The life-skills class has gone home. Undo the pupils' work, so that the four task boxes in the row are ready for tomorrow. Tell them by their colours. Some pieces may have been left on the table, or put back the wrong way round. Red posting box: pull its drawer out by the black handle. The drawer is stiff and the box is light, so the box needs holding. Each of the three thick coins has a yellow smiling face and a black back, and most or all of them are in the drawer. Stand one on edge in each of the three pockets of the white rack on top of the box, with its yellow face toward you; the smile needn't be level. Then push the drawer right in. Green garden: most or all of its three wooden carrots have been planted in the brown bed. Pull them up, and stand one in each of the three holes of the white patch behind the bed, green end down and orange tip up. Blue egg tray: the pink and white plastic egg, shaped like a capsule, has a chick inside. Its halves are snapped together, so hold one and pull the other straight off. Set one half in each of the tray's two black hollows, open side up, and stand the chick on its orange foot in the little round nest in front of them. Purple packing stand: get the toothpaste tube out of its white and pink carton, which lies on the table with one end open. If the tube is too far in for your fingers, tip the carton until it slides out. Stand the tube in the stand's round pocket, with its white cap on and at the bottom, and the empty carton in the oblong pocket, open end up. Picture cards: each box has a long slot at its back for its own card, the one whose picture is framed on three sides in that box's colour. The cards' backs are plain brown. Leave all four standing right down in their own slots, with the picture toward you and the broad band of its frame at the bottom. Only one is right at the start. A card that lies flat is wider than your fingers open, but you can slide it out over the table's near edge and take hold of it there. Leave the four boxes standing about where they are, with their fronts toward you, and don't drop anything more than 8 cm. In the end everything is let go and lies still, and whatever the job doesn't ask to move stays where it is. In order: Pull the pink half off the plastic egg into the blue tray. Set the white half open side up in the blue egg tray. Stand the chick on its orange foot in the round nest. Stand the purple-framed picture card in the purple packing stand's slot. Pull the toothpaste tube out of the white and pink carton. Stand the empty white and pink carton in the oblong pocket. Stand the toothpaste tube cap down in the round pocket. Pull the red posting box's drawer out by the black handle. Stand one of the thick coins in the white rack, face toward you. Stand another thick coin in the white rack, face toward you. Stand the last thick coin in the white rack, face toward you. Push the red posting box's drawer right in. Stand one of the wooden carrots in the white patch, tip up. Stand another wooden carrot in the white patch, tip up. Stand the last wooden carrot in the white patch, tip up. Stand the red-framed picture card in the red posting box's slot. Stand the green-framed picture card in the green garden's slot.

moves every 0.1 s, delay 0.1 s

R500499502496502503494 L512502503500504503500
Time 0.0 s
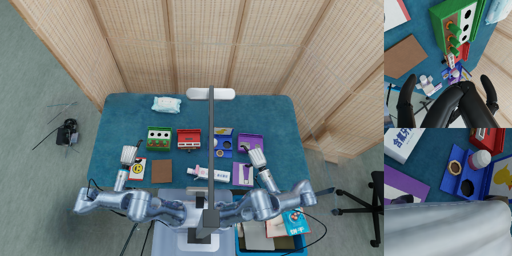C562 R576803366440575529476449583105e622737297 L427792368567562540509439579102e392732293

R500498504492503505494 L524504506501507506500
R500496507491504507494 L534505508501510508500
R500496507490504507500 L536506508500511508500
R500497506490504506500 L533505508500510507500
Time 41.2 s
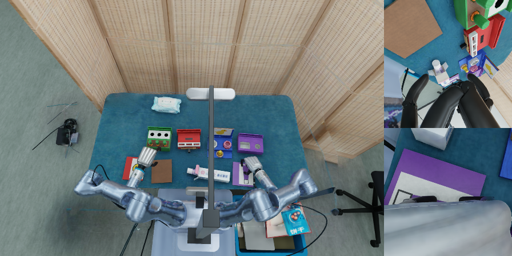C562 R580831355452587489477500597032e620731307 L451795361567572516526457587062e395725308

R498506500
R498505500
R498504499
R498504499
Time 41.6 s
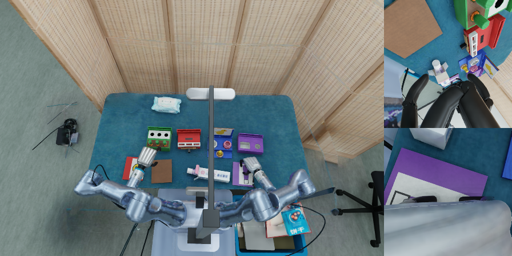C562 R578833355452587489477500597032e620733307 L451795361567572516526457587062e395725308

R499504500
R499504500
R499504499
R499504491
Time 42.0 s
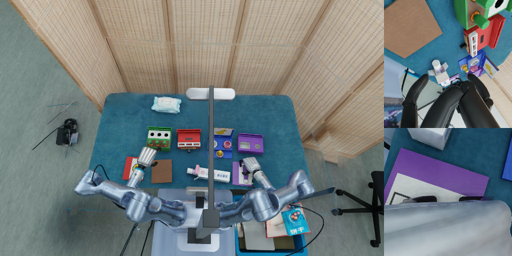C562 R578834355451587490477499597032e619735306 L451795361567572516526457587062e395725308

R499504484
R499505477
R499505475
R499506474
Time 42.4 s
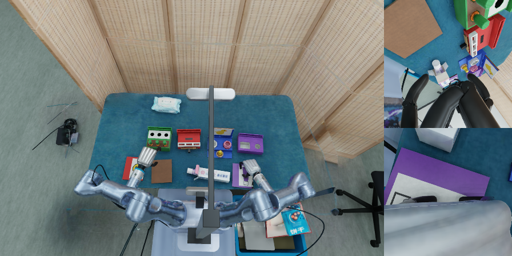C562 R578834351451587491477497597032e620736304 L451795361567572516526457587062e395725308

R499506475497500500500
R499507481497500500500
R499507482497500500500
R499507481497499499500
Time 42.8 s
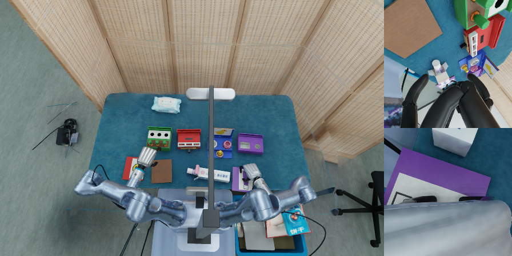C562 R577834345451587492478497598033e621737300 L451795361567572516526457587063e395725308

R499508481497499499500
R499508484497500500500
R500508484496500500500
R500508483496499499500
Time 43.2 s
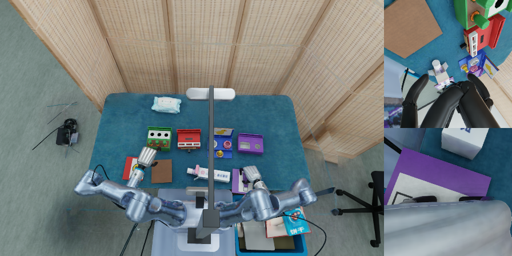C562 R577834342450587492478496598033e621738298 L451795361567572516526457587063e395725308

R500508482496499499500
R501508482496499499500
R501507485496499499500
R501507488496500499500
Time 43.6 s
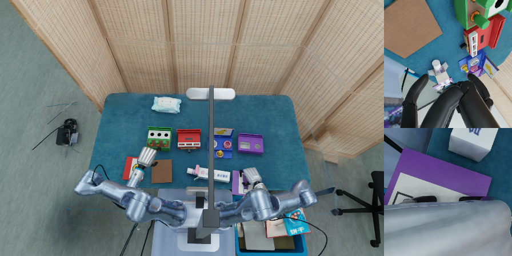C562 R577834339451587492478497597033e621738296 L451795361567572516526457587063e395725308

R501508490497500499500
R501508491497500499500
R501507491497499499500
R500500500500500500500
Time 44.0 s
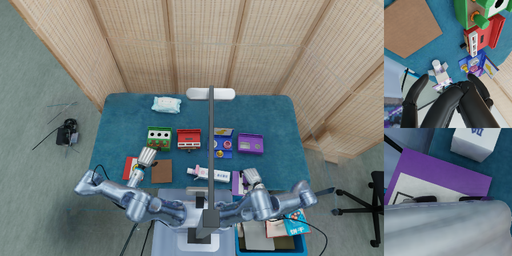C562 R577834338451587492478496598033e622737296 L451795361567572516526457587063e395725308

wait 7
R500495499
R500489499
R502479500498502502500
R502472500497504504500
R504480498494508507500
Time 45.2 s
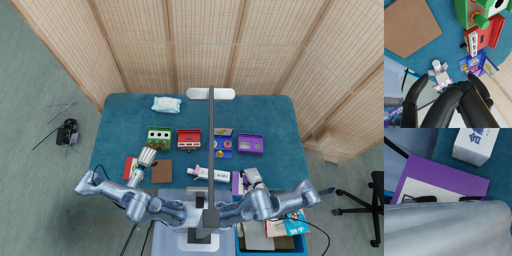C562 R577828337449585491480499598033e623733296 L451795361567572516526457587063e395725308

R504492495491511509500
R504498494490512509500
R503497494490512510500
R502497493490512510500
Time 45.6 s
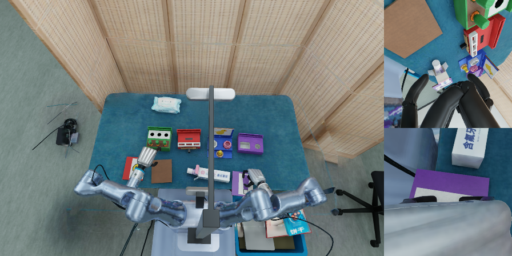C562 R578825334434574489497512599033e625726296 L451795361567572516526457587063e395725308

R502497492490512509500
R500498490490512510500
R501498488491512510500
R501499485491512510500
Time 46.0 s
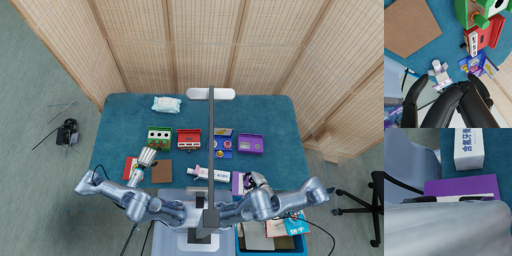C562 R578824331423563491510526596033e626723296 L451795361567572516526457587063e395725308

R501500484490512510500
R502500482490511510500
R503499482491511510500
R506499481491512510500
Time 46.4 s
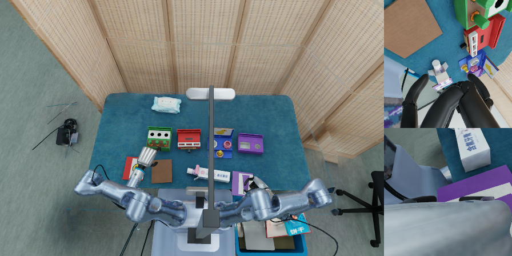C562 R578824323412547499522544587033e627720293 L451795361567572516526457587063e395725308

R508498481492512510500
R510498482492511510496
R511498483492511510500
R512498485492511509500
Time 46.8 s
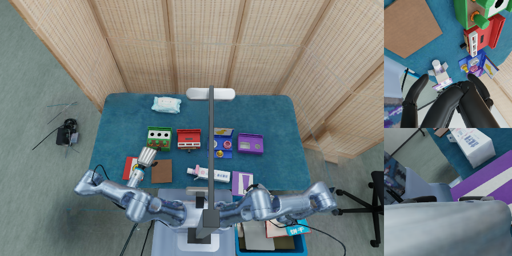C562 R580823316406534510529557577033e628718289 L451795361567572516526457587063e395725308

R512498486492512510500
R512497488493512510500
R511498488493511509500
R509498490493511509500
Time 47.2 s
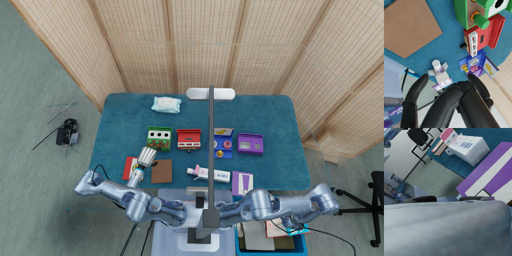C562 R585822310406519527532572562033e628715287 L451795361567572516526457587063e395725308

R508499490492512510500
R507500491492512510500
R506501492492511510500
R503502494493511510500
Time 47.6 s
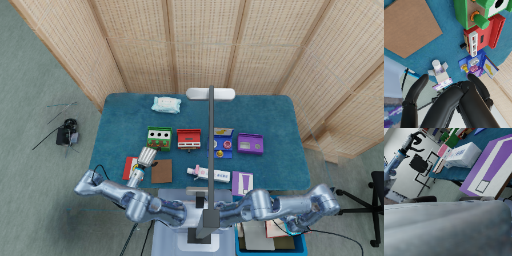C562 R588822307411508544530583546033e628716287 L451795361567572516526457587063e395725308

R501503494493510510500
R499505495492510511500
R498507496491510511500
R496510497491509511500
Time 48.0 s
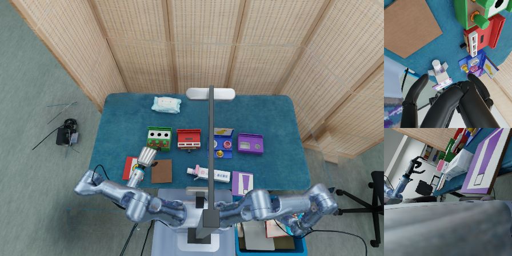C562 R589823305418502557524592532033e628718289 L451795361567572516526457587063e395725308

R495513497490508511500
R494517499489507511500
R493519499489506512500
R491520501490504510500
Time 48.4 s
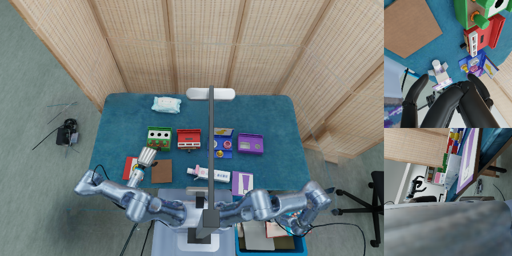C562 R588830304427499569511598513033e626725294 L451795361567572516526457587063e395725308

R491517503491502508500
R492514505493502507500
R495507503497500504500
R495501505
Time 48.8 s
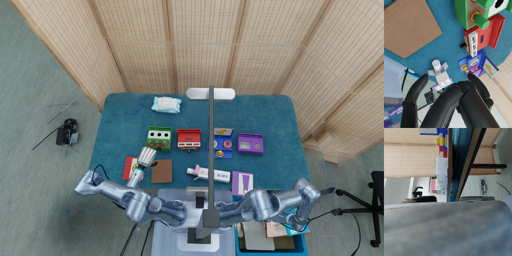C562 R585837305431500573500600500033e622733299 L451795361567572516526457587063e395725308

R497499509
R497499510
R497499509
R497500508
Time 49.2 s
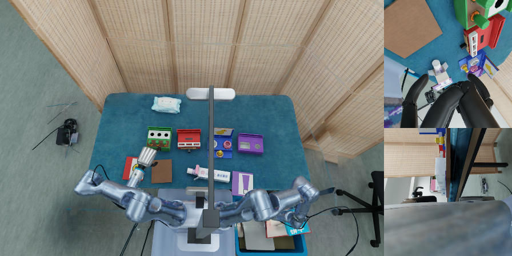C562 R584837307431500572500600500033e622734301 L451795361567572516526457587063e395725308

R497500509
R497499509
R497499506
R498499503
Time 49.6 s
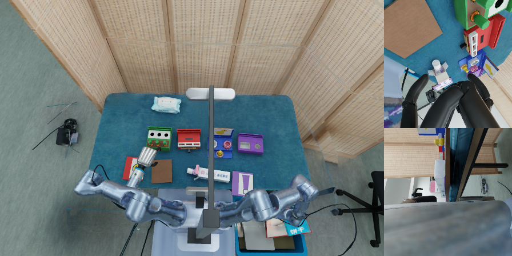C562 R583837310431500572500600500033e621733303 L451795361567572516526457587063e395725308

R499499502
R499499502
R499499502
R499499502
R499499502
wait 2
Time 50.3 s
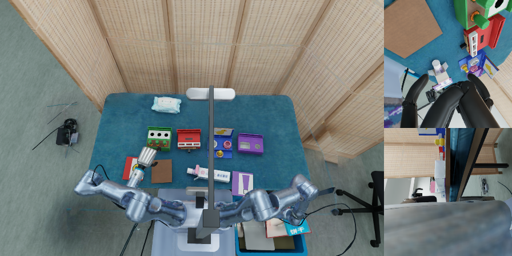C562 R583837310431500572500600501033e621733303 L451795361567572516526457587063e395725308

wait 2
R497500508
R495499516
R494499518
R496500515
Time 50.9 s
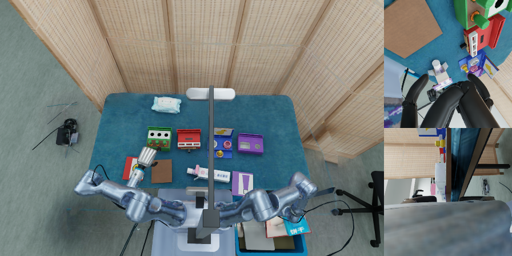C562 R581837315431499572500600501033e620733306 L451795361567572516526457587063e395725308

R498501508
R500500502
R501501499499500500468
R501501499499500500468
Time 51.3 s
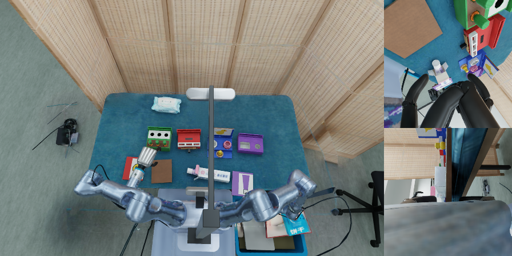C562 R580837318431499572500600501020e619732308 L451795361567572516526457587063e395725308

hold
hold
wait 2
R501485500
R501470501
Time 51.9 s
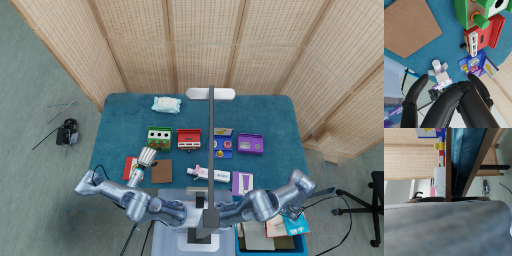C562 R580836317431499572499600500006e619730308 L451795361567572516526457587063e395725308

R506465515505495494498
R509467527509491489498
R512471535511491488498
R511475534511490488498
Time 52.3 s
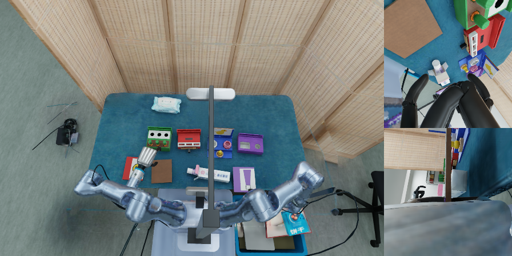C562 R583822325423502564511599511006e620714312 L451795361567572516526457587063e395725308

R511478534511490488498
R511479535511490488498
R511480533511490488498
R511481533511490489498
